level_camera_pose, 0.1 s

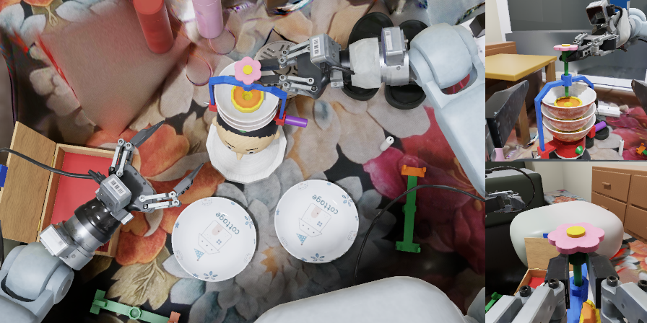R 10 973 352, -98 20 -2, -3 -1 100, 16. L -94 967 238, 73 -9 67, 68 0 -74, 90. Camera 1436, 0 98 21, 100 0 0
R502743338402520498497499600016 L477742309573491567568500426090

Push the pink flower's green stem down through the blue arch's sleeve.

R503745338402520497497500600000
